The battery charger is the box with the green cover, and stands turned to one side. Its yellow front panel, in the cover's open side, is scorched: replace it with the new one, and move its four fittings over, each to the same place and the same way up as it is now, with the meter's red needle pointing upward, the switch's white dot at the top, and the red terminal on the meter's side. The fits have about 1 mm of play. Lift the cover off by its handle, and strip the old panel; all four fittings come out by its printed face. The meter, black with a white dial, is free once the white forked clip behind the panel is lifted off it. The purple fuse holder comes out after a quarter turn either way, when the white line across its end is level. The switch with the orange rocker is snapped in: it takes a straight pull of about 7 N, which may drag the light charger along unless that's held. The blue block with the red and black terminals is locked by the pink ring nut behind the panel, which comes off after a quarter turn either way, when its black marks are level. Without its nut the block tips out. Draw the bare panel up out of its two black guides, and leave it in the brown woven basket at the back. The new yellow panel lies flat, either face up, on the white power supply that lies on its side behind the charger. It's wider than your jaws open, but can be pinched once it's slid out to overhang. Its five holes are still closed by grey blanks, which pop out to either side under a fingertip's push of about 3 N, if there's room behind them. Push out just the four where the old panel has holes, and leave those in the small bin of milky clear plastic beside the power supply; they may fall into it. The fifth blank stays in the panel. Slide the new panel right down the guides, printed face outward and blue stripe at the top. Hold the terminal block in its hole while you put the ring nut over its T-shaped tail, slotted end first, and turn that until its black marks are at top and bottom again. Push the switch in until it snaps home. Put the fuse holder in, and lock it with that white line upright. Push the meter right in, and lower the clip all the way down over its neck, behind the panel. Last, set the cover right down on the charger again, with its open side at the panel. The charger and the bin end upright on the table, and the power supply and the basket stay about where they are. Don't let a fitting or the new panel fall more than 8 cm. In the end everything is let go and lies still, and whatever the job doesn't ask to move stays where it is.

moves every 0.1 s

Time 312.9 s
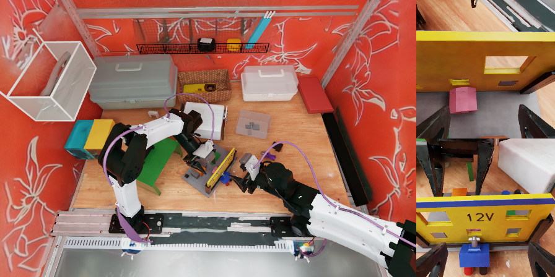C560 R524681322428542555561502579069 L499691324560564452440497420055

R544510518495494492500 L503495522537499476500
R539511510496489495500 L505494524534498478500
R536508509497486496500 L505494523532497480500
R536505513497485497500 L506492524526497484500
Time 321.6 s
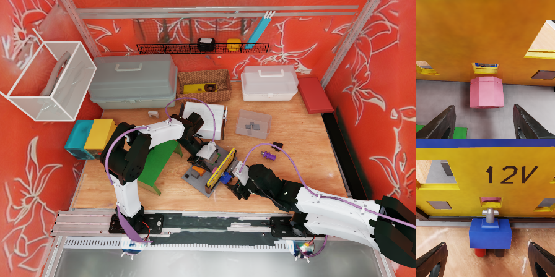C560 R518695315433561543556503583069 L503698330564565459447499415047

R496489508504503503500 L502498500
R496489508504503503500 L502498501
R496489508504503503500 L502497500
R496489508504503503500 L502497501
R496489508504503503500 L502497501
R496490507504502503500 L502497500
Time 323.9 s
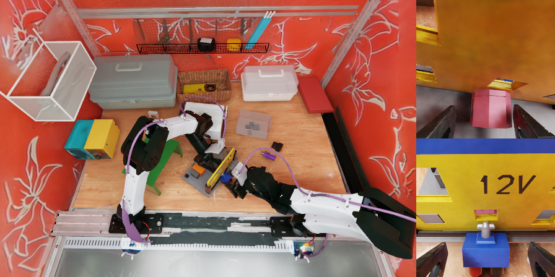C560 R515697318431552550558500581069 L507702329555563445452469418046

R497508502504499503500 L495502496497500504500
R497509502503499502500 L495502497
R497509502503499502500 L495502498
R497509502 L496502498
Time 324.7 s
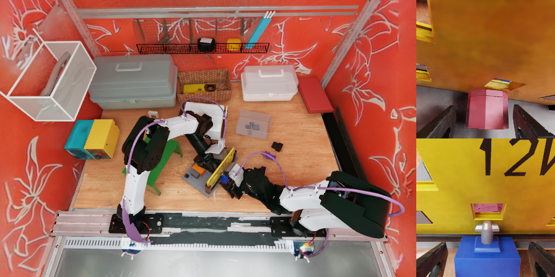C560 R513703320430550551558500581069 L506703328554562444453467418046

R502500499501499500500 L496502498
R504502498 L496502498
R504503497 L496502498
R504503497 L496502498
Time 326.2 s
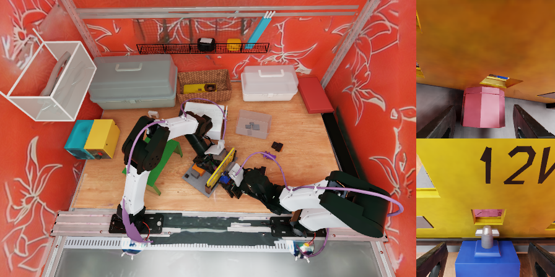C560 R512703320429548551558500581069 L505703327553563443453466419046

R504503497500499499460 L500499501501500500460
R504503496500499499460 L500499501501500500460
R504503497500500499460 L500500502501500499467
R504503497500500499460 L501500502501500499467
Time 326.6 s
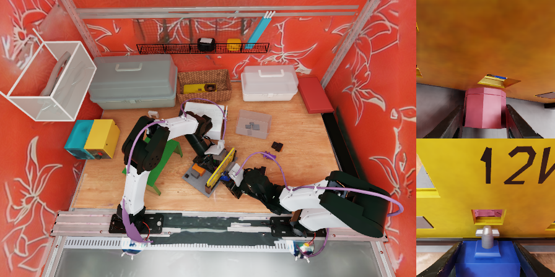C560 R512703320429548551558500581043 L505703327553563443454465419034

R505503498500500499460 L501500502501500499467
R505503497500500499460
R507502493499498498490 L498495507502501499490
R509500489499497498490 L495490512503503499490
R509493492499498499490 L493486514503504499490
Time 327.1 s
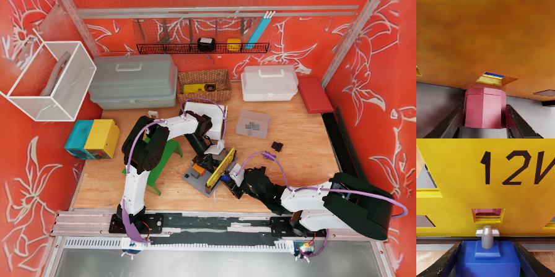C560 R513701320429548552559500581043 L505702328552564443453466419034

R507489495499500500490 L492483516503504498490
R510495495495502497490 L490485513501504499490
R511501494492504494490 L489486509499505500490
R514503494488506492490 L493491505498504500490
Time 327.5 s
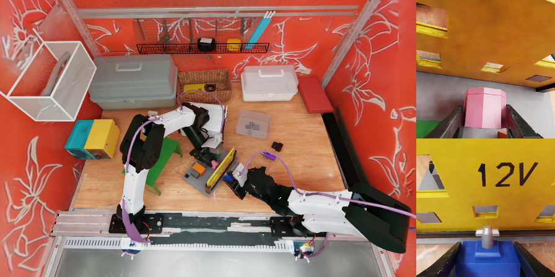C560 R515699318430550551560502580043 L502696332551565444450469419034

R515501495487508492490 L496497503498503500490
R518501494485510491490 L498504497496501501490
R521504493483511489490 L501506496496500501490
R524510492479515486490 L501506498497500501490
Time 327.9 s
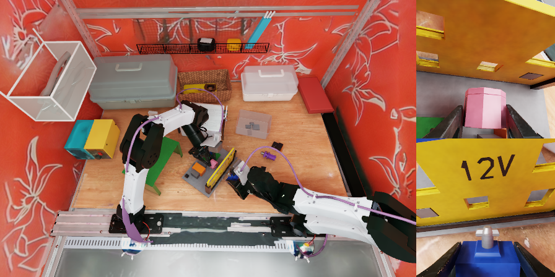C560 R519697317438560550567508574043 L502695332550565442449468420034

R528514492476517483490 L501506498497500500490
R531515492473522481490 L501506499497500500490
R533515492471525480490 L501506499497500500490
R536512490470528478490 L501506498497500500490
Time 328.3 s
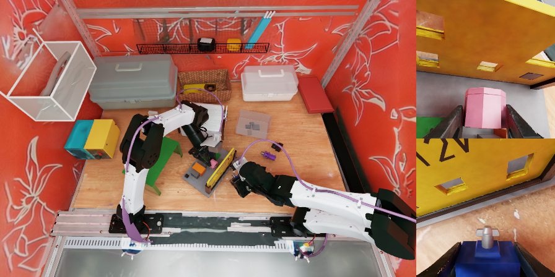C560 R523699316456579543580513558043 L502695332550565442449468420034

R539508487471530477490 L501506498497500500490
R538509488476528478490 L501506498497500500490
R536512489480524480490 L501506499497500500490
R529517492486518484490 L501506499497500500490
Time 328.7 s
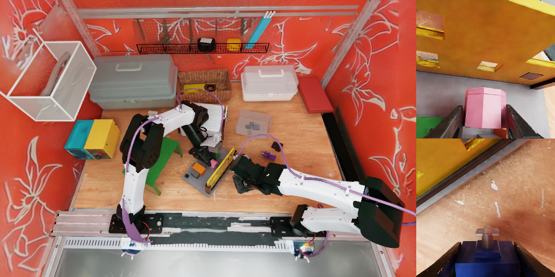C560 R528701315479592532593509535043 L501695332550564442449468420034

R520517496490512488490 L501506499497500500490
R513516499493508490490 L501504498
R509514501495506492490 L501504499
R508508502497505494490 L501503499
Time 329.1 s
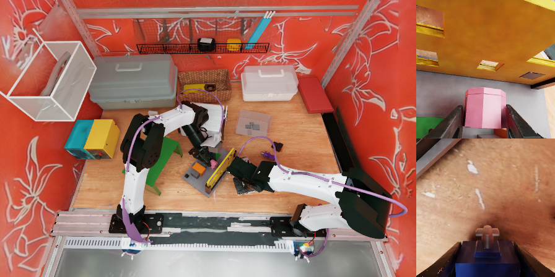C560 R531707313489596526596503528043 L501696332550564442449468420034

R506502502499504496490 L501503499
R507500501499503497490 L501503499
R508502500499502496490 L501503499
R507501500499501496490 L501503499
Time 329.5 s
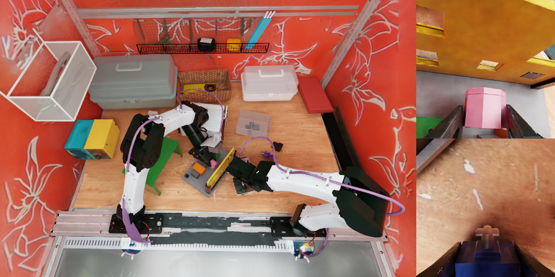C560 R531707314490596526596503527043 L501696332550564442449468420034

R507502500499501496490 L501503498
R507501500499501496490 L501503498
R508502499499501496490 L501503499
R508501500499501496490 L501502499
R508501499499501496490 L501502499
R508502499499501496490 L502502499
R508501500499501496490 L502502499
R508502500499501496490 L502502499
R508502499499501496490 L501501499
R507501500499501496490
R508501500499501496490
R508501500499501496490
R508501499499501496490
R508502499499501496490
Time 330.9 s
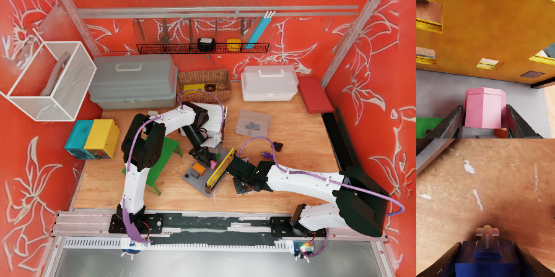C560 R531707314490596526596503527043 L501697332549564441449466421034

R508502499499501496490
R508501499499501496490 L502499500
R508502499499501496490 L502499500
R508501499499501496490 L502499500
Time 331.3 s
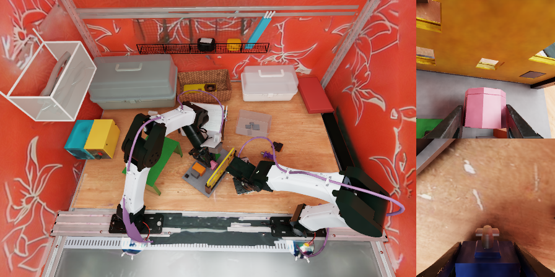C560 R531707314490596526596503527043 L501697332549564441449466421034

R508502499499501496527 L501499501
R508501499499501496527 L501499501
R508502499499501496525
R508501499499501496500 L502499500
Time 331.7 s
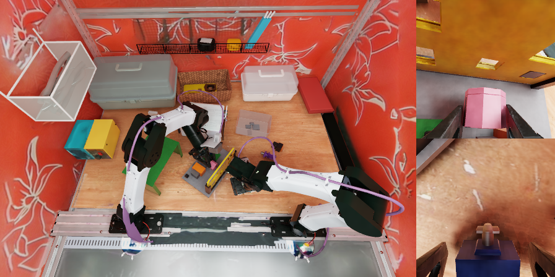C560 R531707314490596526596503527069 L501697332549563440449466421034

R508501499499501496500 L502498500
R508501499499501496500 L502498501
R508501499499501496500 L501498501
R506489499499501496500 L501499501
R504478499499501496500 L501499501
R503468498505500498500 L502499501
R504465496511500499500 L501499501
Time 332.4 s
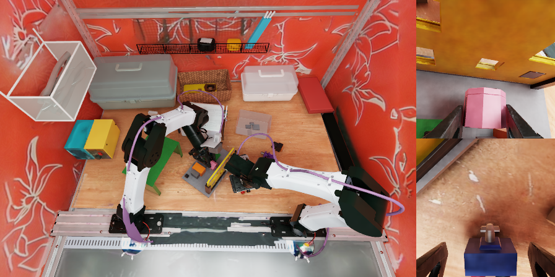C560 R530702315491596528597502526069 L501697332549563440449466421034

R508473491523500502500 L502499501
R509481491533501506500 L501498501
R512493492540503509500 L502499501
R514498497544505511500 L501498501
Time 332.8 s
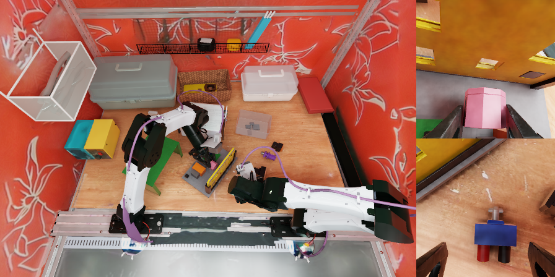C560 R530698308482583553595500532069 L501697332549563440449466421034

R509495504544507513500 L502498501
R505489508543508515500 L501498501
R504487511531509513500 L502498501
R505487512521508509500 L502498501
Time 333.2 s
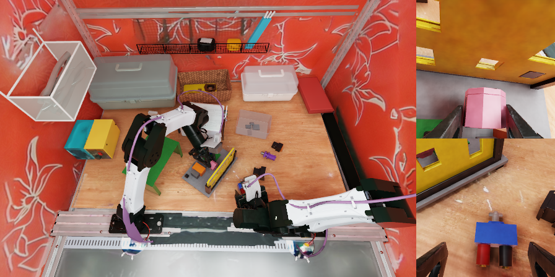C560 R530698307475559577595499532069 L501697332549563440449466421034

R506490512512507506500 L502498501
R508495509508505502500 L501498501
R509499506505503500500 L501498501
R510501505504502498500 L501499501
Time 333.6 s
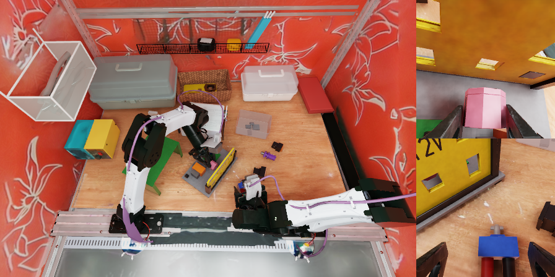C560 R529695309474553581596503528069 L501697332549563440449466421034

R510502504504502497500 L502499501
R510503504503502497500 L501499501
R511503504503502497500 L501499501
R510503504503502497500 L501499501
R510503503503502497500 L501499501
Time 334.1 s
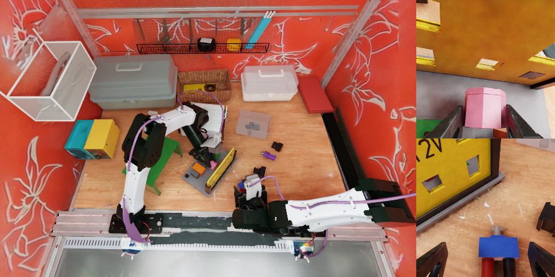C560 R529695309474552581596503528069 L501697332549563440449466421034

R510503503503502497500 L501499501
R510503503503501496500 L501499501
R515512506504501493500 L501499501
R519520509505502491500
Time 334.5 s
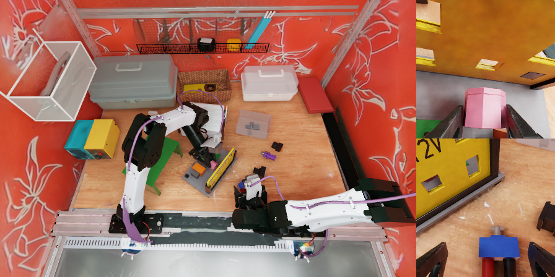C560 R530696309475552581596503527069 L501697331550563440449466421034

R518527508503501491500
R513527507501500492500
R507521505501499495500
R504519505501498497500
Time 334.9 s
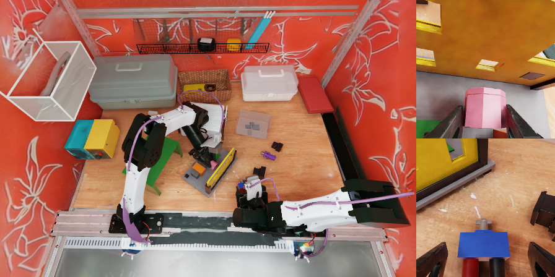C560 R532703311479553582597498526069 L502697331550563440449466421034

R504519504500498497500
R504519504500498497500
R503515503500498497500
R504511501499498497500
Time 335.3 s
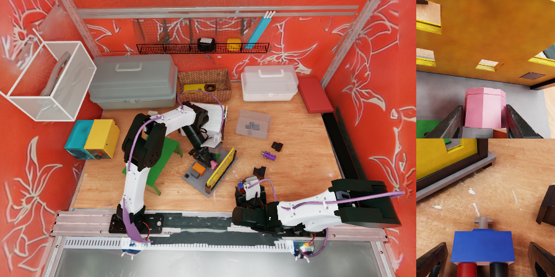C560 R532707312479552583597498526069 L502697331550563440449466421034

R501504500500499500500
R498499499500499502500
hold
hold
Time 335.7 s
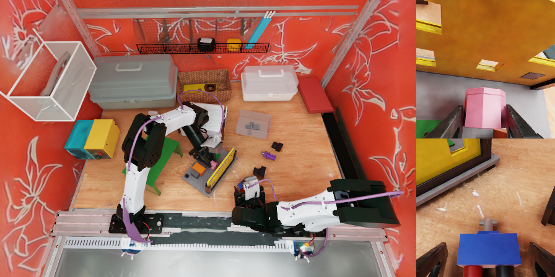C560 R531707312477551583597500526069 L502697332550563440449466421034

R502501499
R502501500
R503501500
R503501500
R503502499
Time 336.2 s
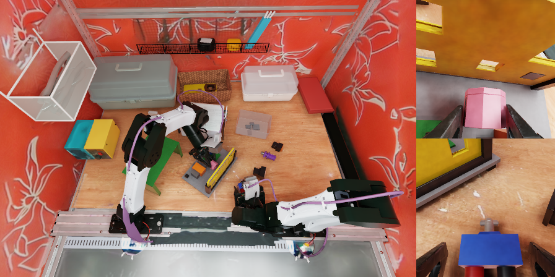C560 R531706312477551583597501526069 L502697332550563440449466421034

R503502499
R503502499
R503502499
R503502499
R503502500
R504502500
R504502500500500498460
R503502499500499498460
R503502499500499498460
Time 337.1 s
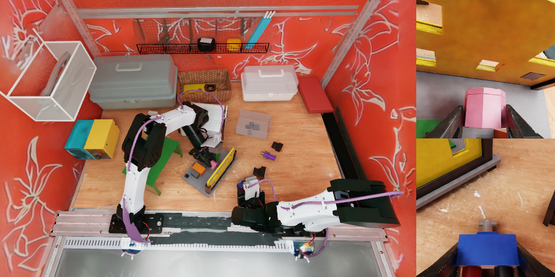C560 R531706312477551583597501526043 L502697332550563440449466421034

R504502499500499498460
R504502500500500498460
R504502500500500498460
R504492499500499497490
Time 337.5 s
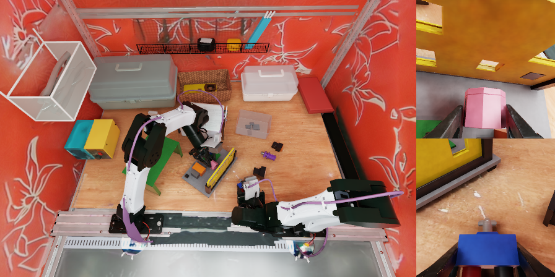C560 R531706312477551583597501526043 L502697332550563440449466421034

R505482499500498496490
R504470499499495496490
R501463500498493496490
R497473499499481495490
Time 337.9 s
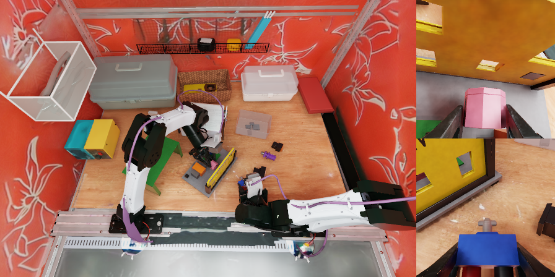C560 R530697312472550582595506530043 L502697332550563440449466421034

R496487499501470492490
R492500497502460491490
R486507494503453491490
R477507491502453492490
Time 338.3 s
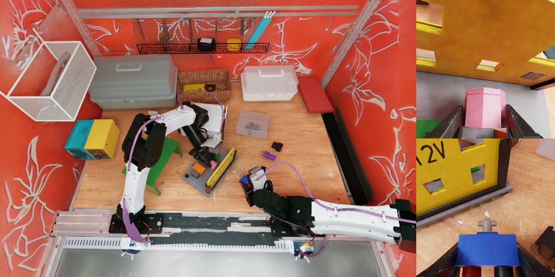C560 R532695314453551572585504553043 L502697332550563440449466421034

R470505489502453494490
R466500489502460497490
R465494492503468500490
R467491495504478503490
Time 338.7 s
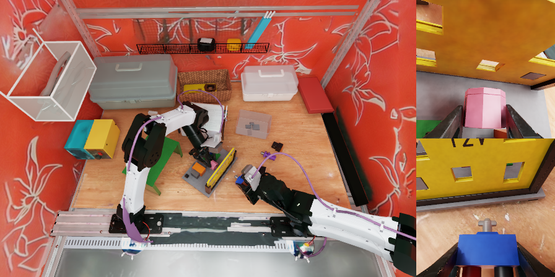C560 R527698314438557554566500575043 L502697332550563440449466421034

R469487500504485506490
R475481504505491508490
R480477505505494509490
R483475505506496509490
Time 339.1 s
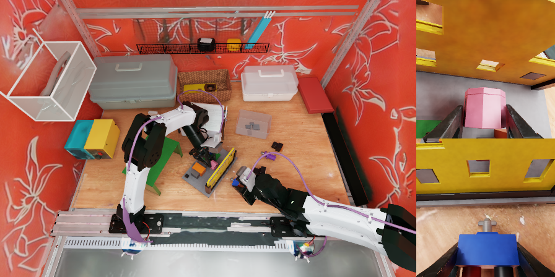C560 R524700313436558550561500579043 L502697332550563440449466421034

R485478504505496508490
R487479504504497508490
R487481504504497507490
R488482503504497506490
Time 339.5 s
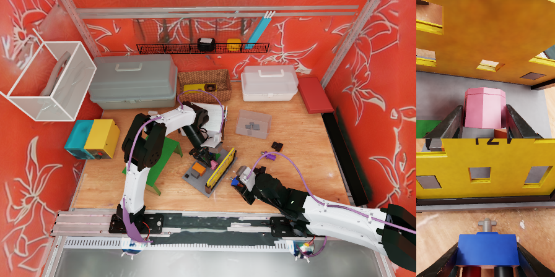C560 R524699313435557550561500579043 L502697332550563440449466421034

R488482503504497506490
R488482503503497506490
R488482503503496506490
R488482502503496506490
R489482503504497506490
